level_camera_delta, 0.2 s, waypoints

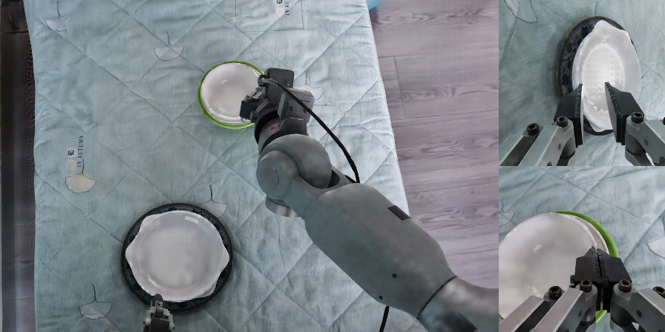R 19 1142 566, -12 69 71, 98 20 -4, 4. L -138 1126 204, -7 72 69, 26 -66 71, 19. Camera 1208, 0 94 35, 100 0 0

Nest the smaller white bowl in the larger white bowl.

R498498502500499499512 L500500500500500500501
